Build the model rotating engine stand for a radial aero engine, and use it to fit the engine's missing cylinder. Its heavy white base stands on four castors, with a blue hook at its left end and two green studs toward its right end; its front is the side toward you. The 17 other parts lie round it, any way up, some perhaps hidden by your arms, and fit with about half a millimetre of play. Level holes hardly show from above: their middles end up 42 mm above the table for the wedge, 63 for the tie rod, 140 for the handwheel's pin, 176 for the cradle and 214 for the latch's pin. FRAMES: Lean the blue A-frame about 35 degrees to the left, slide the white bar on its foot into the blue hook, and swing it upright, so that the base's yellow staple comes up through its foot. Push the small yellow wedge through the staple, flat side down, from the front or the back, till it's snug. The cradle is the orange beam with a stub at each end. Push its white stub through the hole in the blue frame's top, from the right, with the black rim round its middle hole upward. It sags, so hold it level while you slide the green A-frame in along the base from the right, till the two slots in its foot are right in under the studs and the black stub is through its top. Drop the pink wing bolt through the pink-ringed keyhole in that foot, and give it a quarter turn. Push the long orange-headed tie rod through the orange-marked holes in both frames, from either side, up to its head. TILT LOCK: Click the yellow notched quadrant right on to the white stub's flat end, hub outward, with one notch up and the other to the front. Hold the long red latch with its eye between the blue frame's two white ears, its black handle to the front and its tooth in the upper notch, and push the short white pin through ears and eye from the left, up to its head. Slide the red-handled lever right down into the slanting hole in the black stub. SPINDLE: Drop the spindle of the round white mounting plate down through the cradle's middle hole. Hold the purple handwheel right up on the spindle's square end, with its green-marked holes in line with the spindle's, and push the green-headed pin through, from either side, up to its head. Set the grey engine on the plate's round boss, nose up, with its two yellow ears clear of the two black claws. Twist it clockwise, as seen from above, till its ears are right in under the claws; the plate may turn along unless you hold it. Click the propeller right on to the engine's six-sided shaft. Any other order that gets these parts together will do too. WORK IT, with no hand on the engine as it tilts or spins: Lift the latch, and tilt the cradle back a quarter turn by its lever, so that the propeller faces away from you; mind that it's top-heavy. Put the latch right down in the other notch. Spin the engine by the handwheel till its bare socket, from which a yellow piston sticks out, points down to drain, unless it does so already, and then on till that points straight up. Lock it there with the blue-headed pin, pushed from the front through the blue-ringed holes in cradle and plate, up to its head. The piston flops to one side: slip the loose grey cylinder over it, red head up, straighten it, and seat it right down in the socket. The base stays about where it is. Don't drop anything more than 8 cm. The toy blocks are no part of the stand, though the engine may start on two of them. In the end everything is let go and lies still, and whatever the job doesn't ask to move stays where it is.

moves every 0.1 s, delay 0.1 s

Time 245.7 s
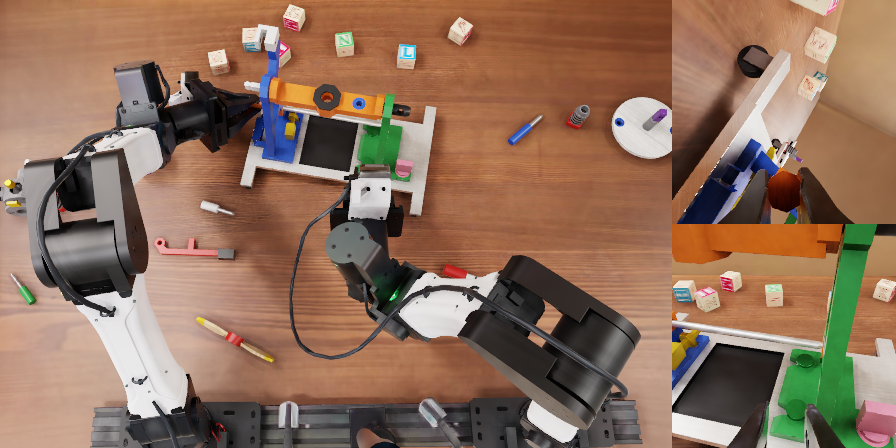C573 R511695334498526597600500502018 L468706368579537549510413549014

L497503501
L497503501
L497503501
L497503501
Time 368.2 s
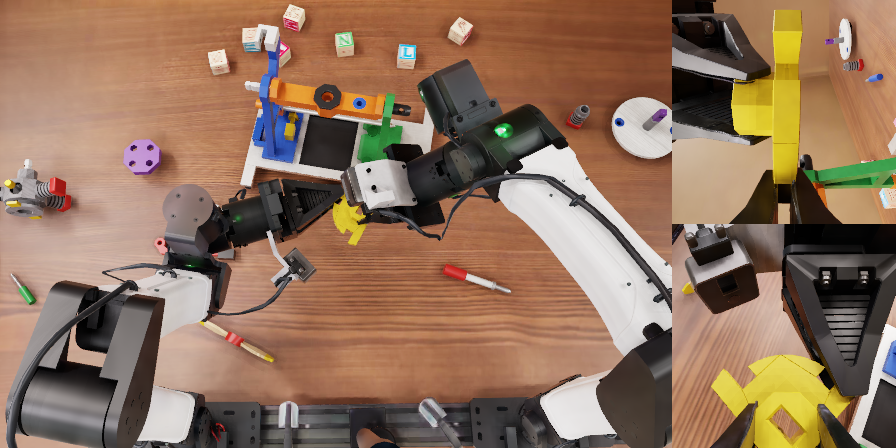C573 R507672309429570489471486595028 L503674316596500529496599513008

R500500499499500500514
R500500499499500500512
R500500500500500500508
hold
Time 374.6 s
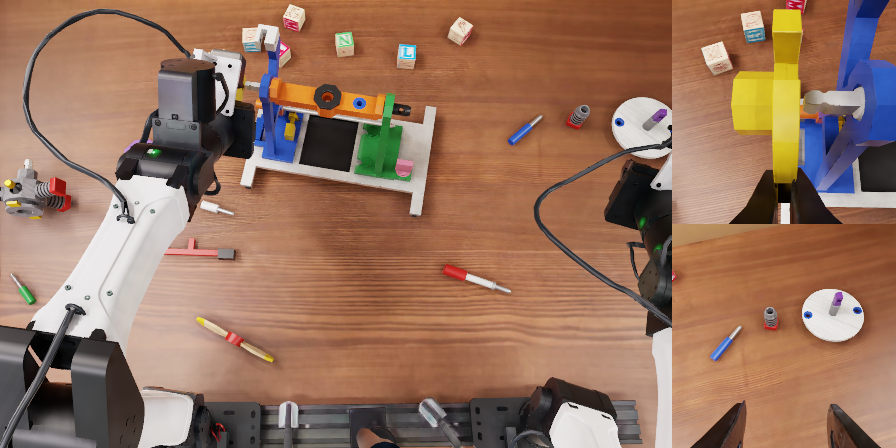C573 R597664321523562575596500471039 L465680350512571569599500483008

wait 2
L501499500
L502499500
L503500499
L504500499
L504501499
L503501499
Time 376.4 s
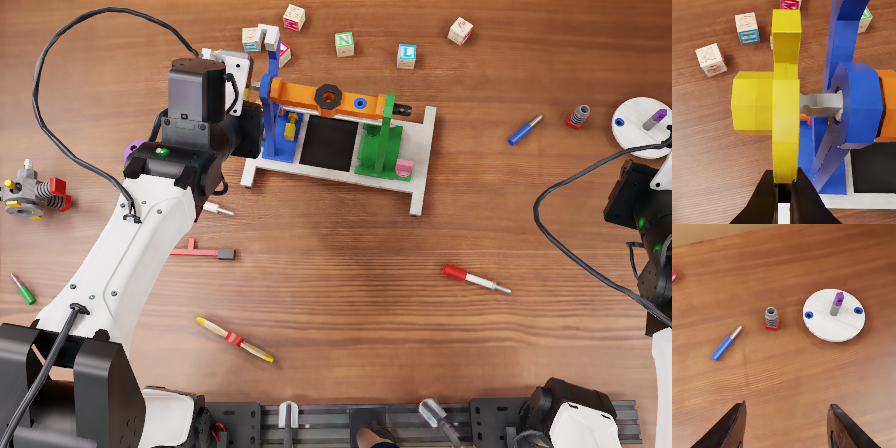C573 R597664321522562575596500471039 L467680350512571569598500483008

L503500499
L503500499
L503500499
hold
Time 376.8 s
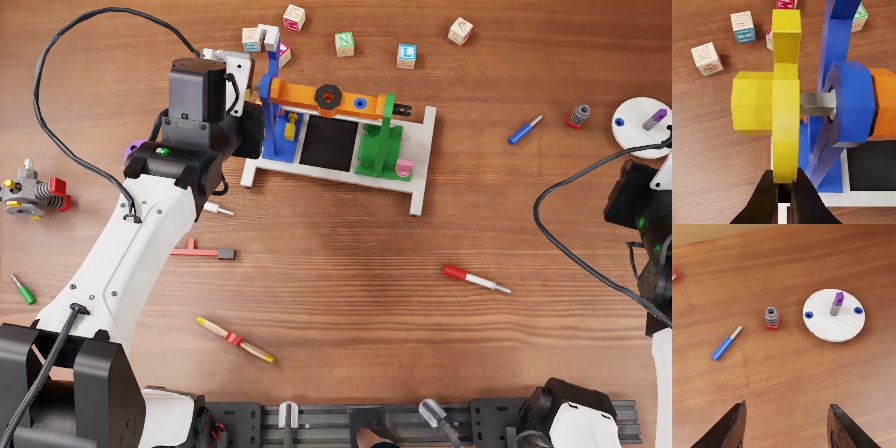C573 R597664321522562575596500471039 L468680350514571569598499481008

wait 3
L501500500
L502500499
L505500499
L506500499
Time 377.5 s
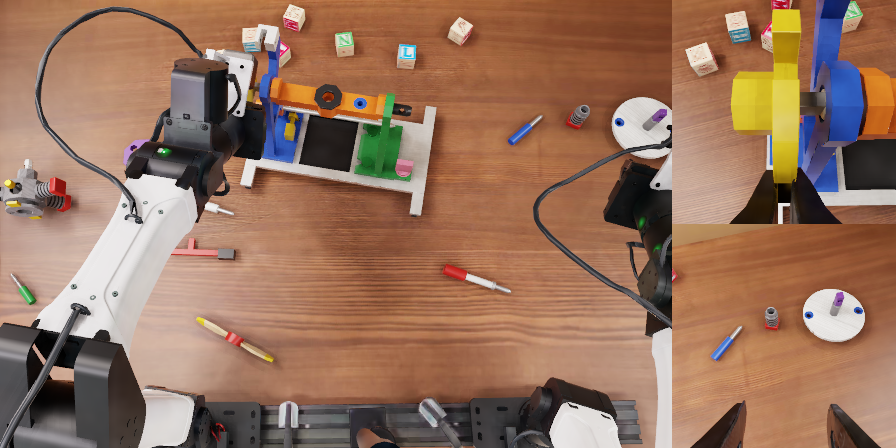C573 R597664321522562575596500471039 L469680349515571569598499480008

L506500499
L506500499
L506500499
L507500498
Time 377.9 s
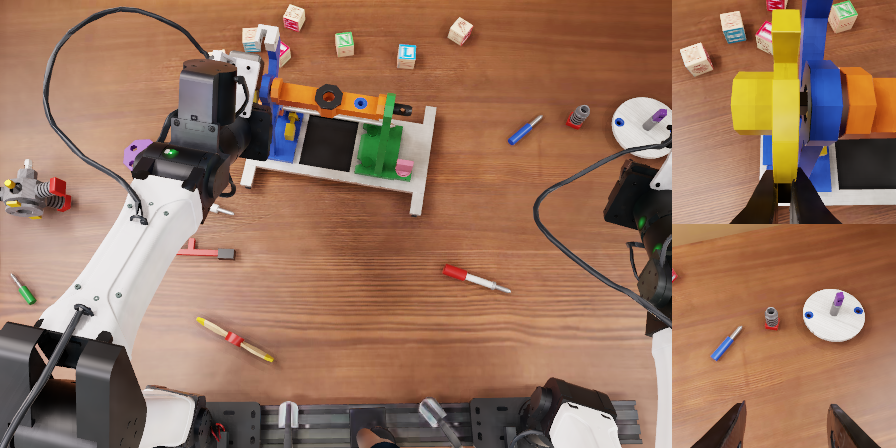C573 R597664321522562575596500471039 L471680349515571569598499480008

L506500499
L505500499
L504500499
L504500499
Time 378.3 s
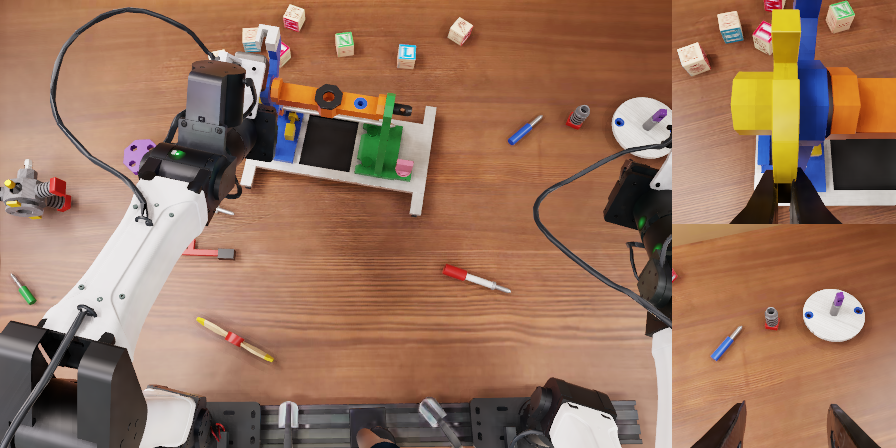C573 R597664321522562575596500471039 L472680349513571569598500481008

L504500499
L504500499
L503500499
L503500499
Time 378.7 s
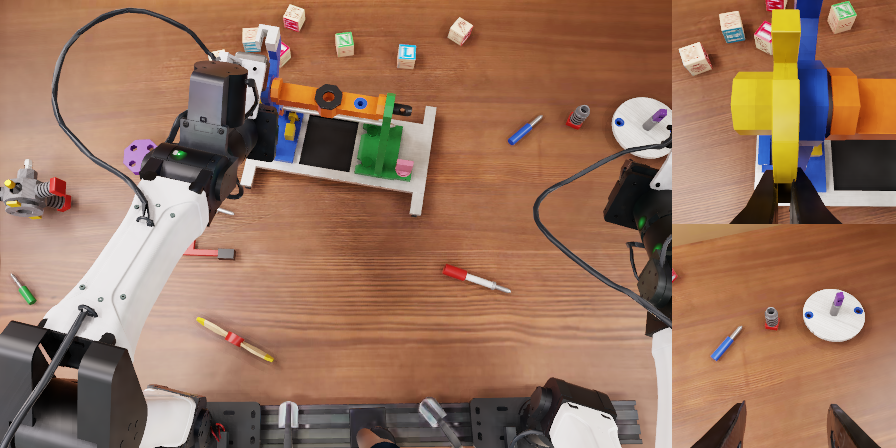C573 R597664321522562575596500471039 L472680349512571569598500482008

L503500499
L503500499
L503500500
L503500500
L503500500
L503500499
L502500500
L502500500
L503500500500501500514
L502500500500500500514
L502500500500500500511
L497500501
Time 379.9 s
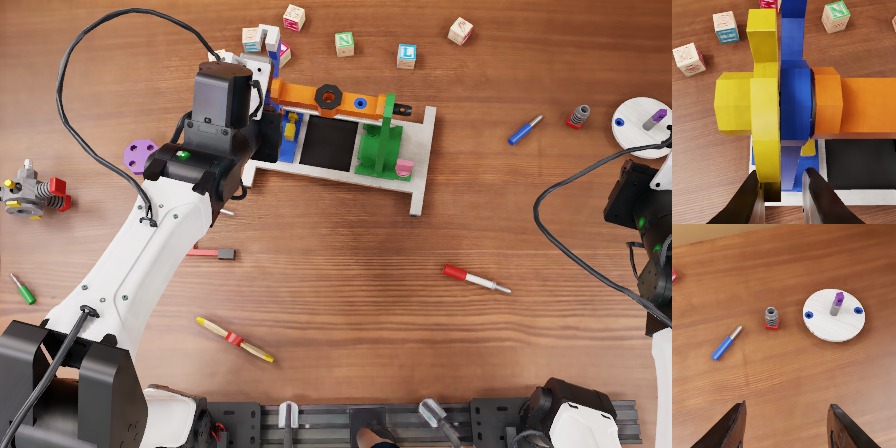C573 R597664321522562575596500471039 L474680348513571569598500481021

L497500501
L497500501
L494500501
L491500502500498500500
L492496497
L492491491
L491485485
L490479481
L490478484502498500500
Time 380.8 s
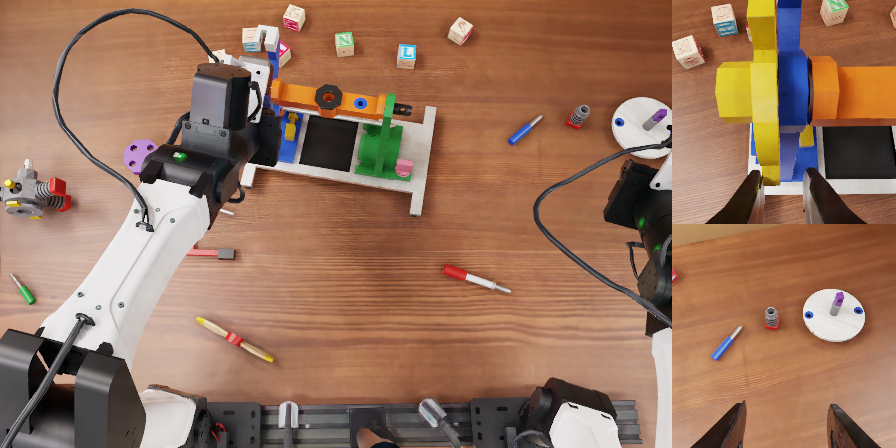C573 R597664321522562575596500471039 L473677344515572567598499480021

L490482487502498501500
L490490493502497502500
L490493497502497502500
L490494498502496502500
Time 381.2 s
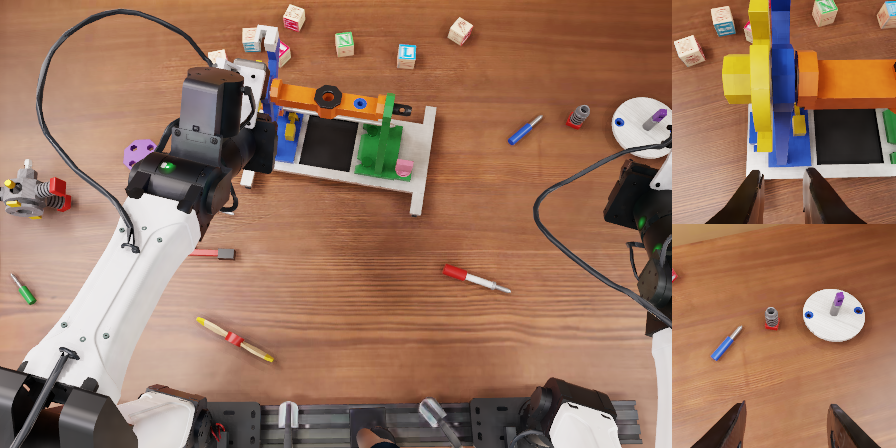C573 R597664321522562575596500471039 L473675342516572567598498479021

L489495499502496502500
L489495499502496502500
L489495499502496502500
L489496499502496502500
L490499499501497502500
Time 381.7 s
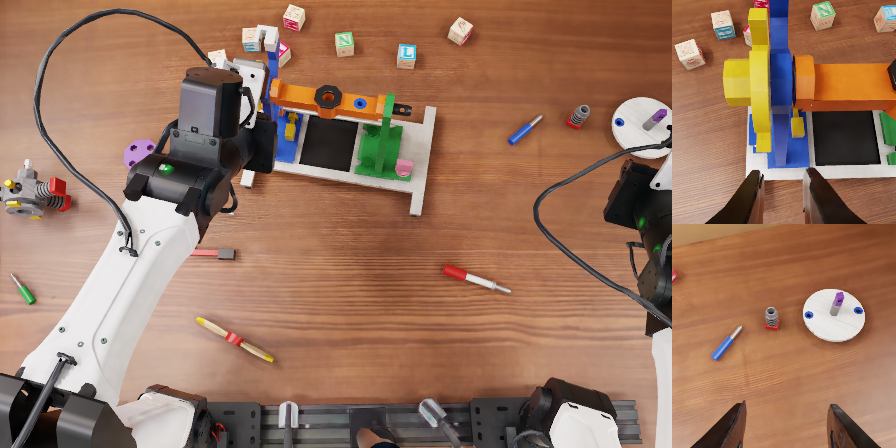C573 R597664321522562575596500471039 L473673342516571569598498479021

L492503499500497502500
L494505499499498502500
L495505499
L496505499
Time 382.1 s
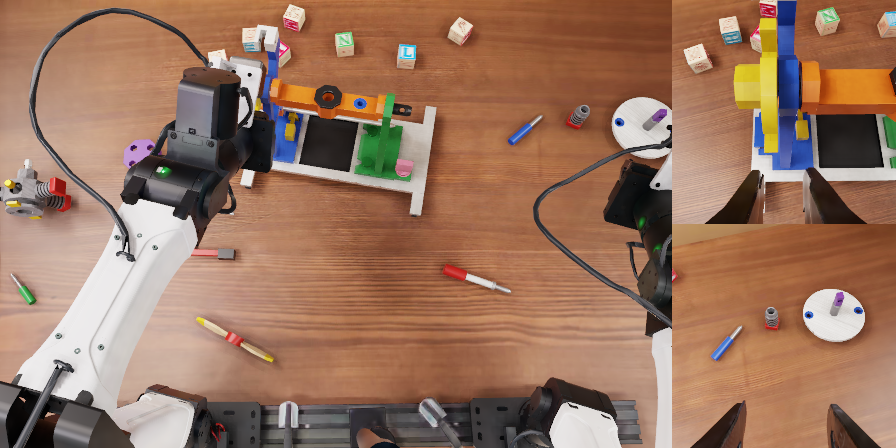C573 R597664321522562575596500471039 L472672342514570570598499481021

L497505499
L498504499
L499502499
hold
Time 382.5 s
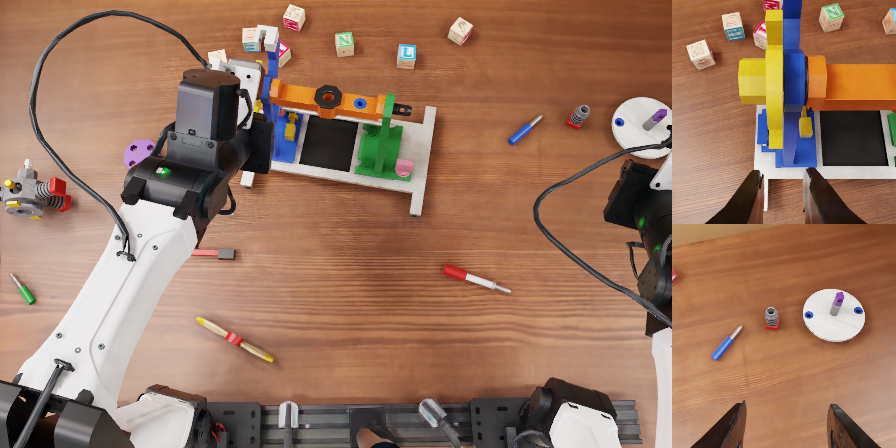C573 R597664321522562575596500471039 L472673342513571569598500481021

hold
L495501495498504505500
L490501490496508511500
L485508491493519521506
L482512496492529529506
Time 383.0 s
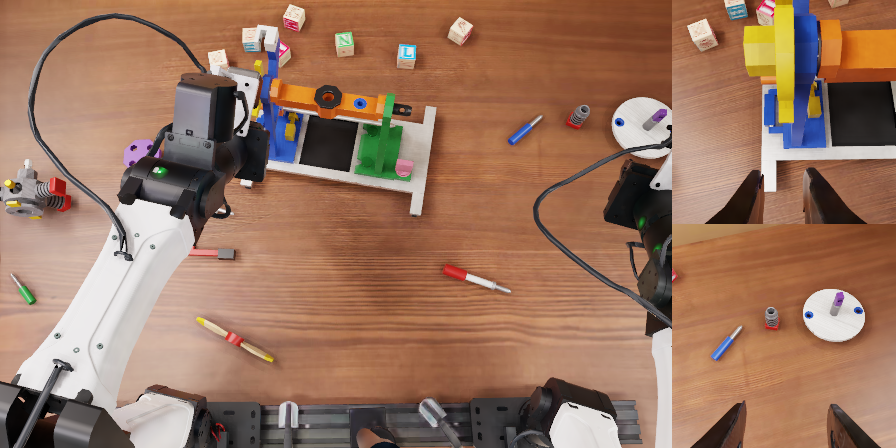C573 R597664321522562575596500471039 L467678336509580560596509473025

L481516502491540533507
L481525504487547534500
L481529502485552532505
L482528502484556529500
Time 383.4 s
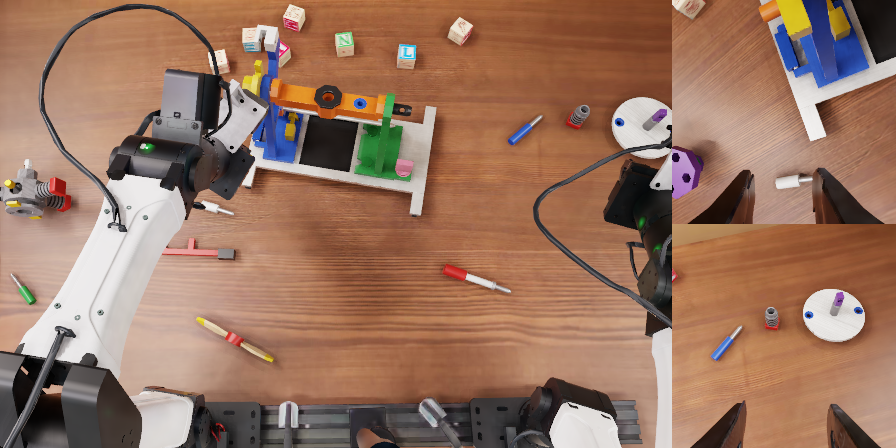C573 R597664321522562575596500471039 L459687334502591542575526439031

L483526499483559524505
L483525498482561520500
L484525496482561514500
L485525496482560509500
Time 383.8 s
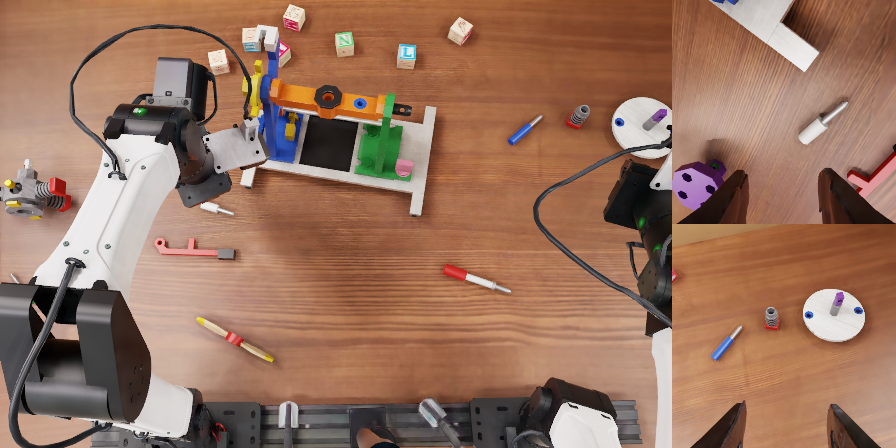C573 R597664321522562575596500471039 L451697329498599517526517405036

L488524497485553504500
L492523498488546500500
L498520501493533498500
L502517505497523497500
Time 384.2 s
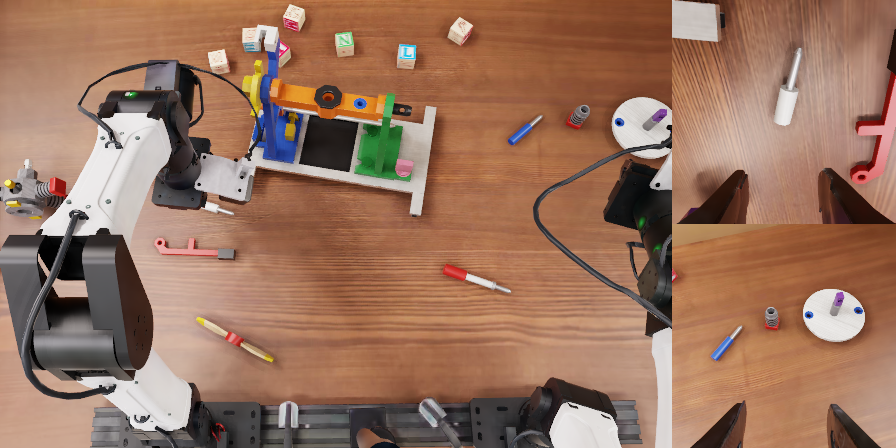C573 R597664321522562575596500471039 L446705326497600501482500402036

L505511506499514497500
L505508504499509496500
L506507502499505496500
L506507502499503496500
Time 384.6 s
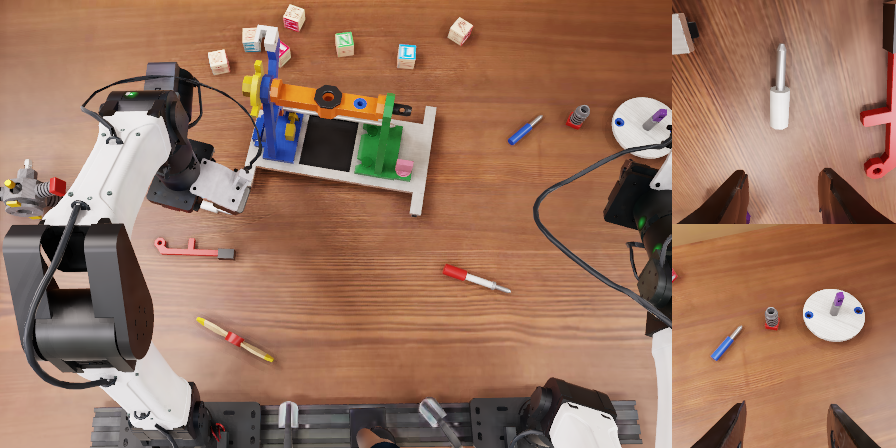C573 R597664321522562575596500471039 L445706326497600500472500404036

L507507502499503496500
L507507502498502496500
L506505501498502497500
L504502502
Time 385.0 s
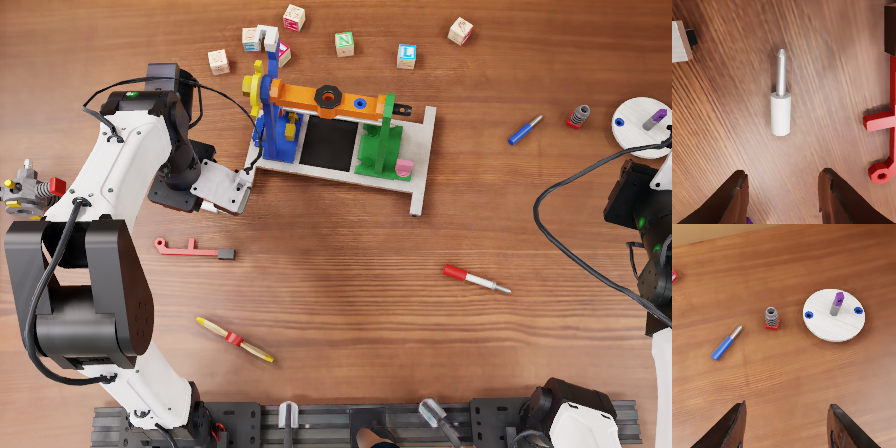C573 R597664321522562575596500471039 L446708326499600499471498404036

L502499503
L501498503
L501498503
L500498503
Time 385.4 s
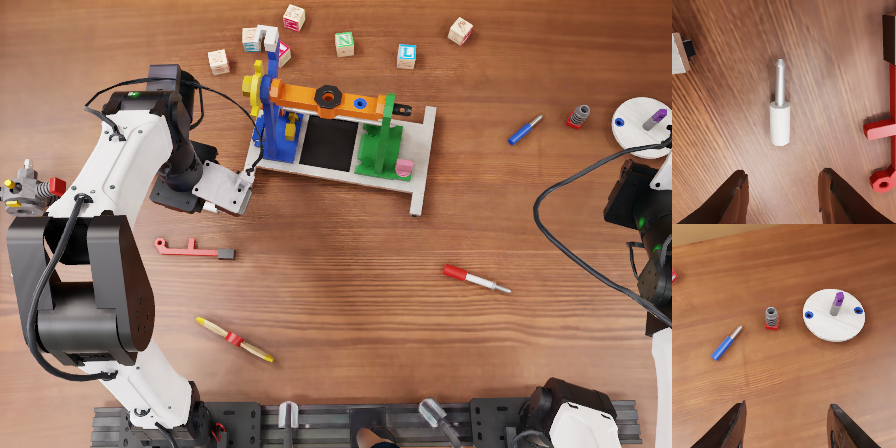C573 R597664321522562575596500471039 L447708326500600499470499405036

L500498502
hold
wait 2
L500509501
L501517500
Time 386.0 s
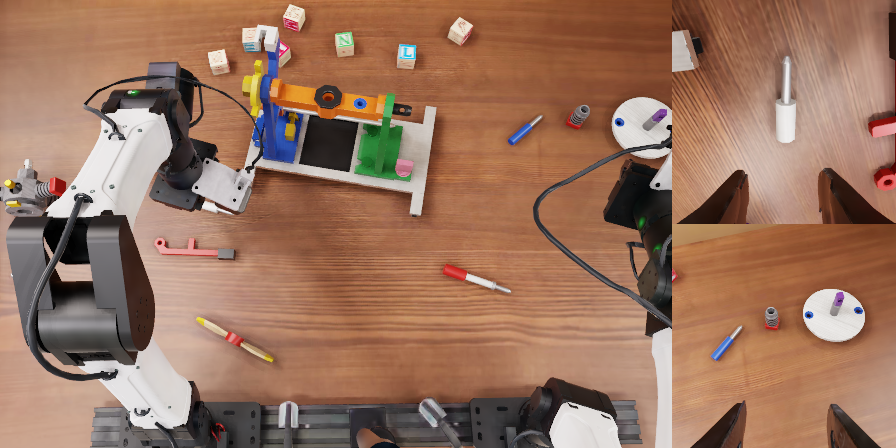C573 R597664321522562575596500471039 L447708327500600500470500405036

L501521497499499501500
L501523490497499501500
L500521489497499501500
L499519489497499501500
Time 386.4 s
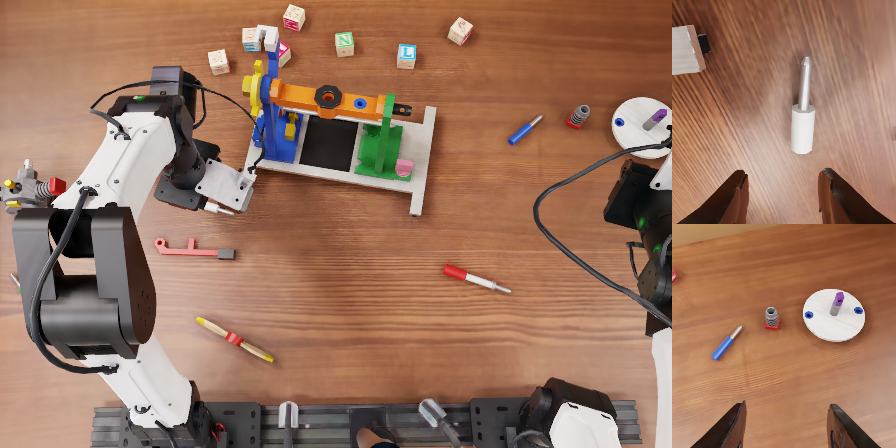C573 R597664321522562575596500471039 L447713329500600502470502405036

L499517490496499501500
L500514490496499501500
L499513490497499501500
L499513490
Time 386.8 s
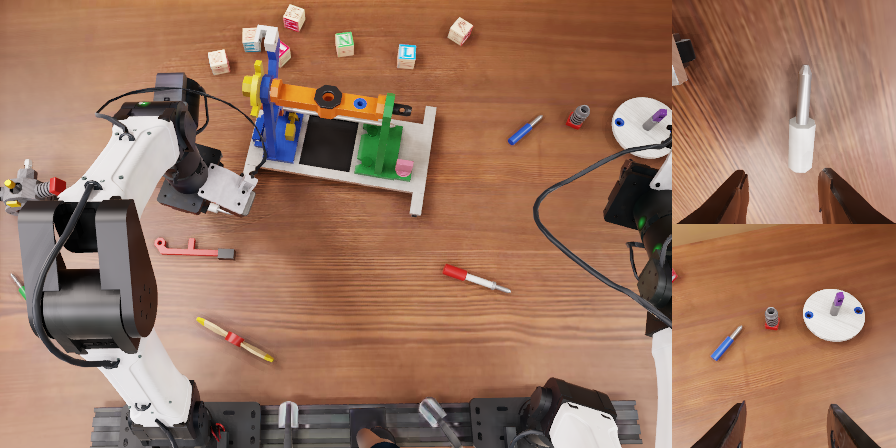C573 R597664321522562575596500471039 L447716329500600502470502405036

L499514490497499501500
L499514490497499501500
L499511490497499501500
L499508489497499501500
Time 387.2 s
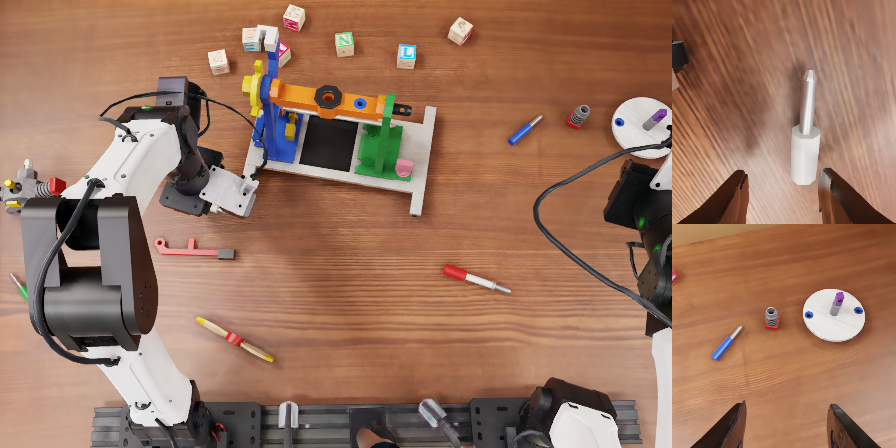C573 R597664321522562575596500471039 L447718329500600502470502405036

L499507490497499501500
L499507490497499501500
L499506491497499501500
L499505493
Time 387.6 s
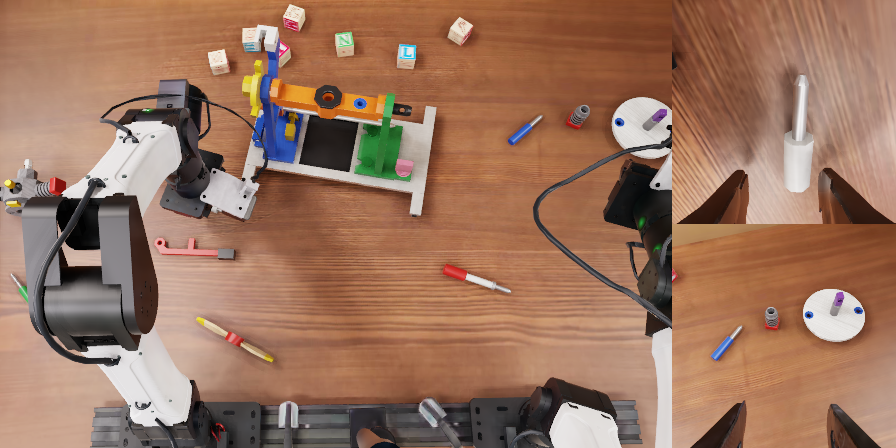C573 R597664321522562575596500471039 L447719328500600501470501405036

L499503496
L499502497
L499501498
hold
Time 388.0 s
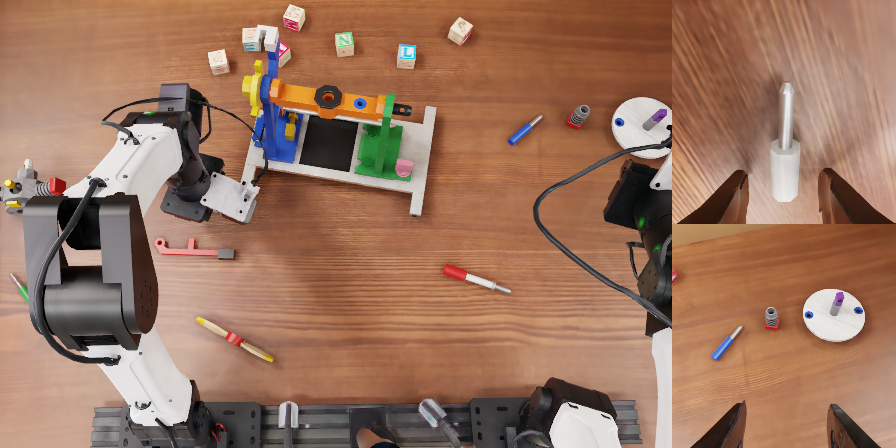C573 R597664321522562575596500471039 L447720327500600500471500404036

hold
hold
hold
L501500501500501500463
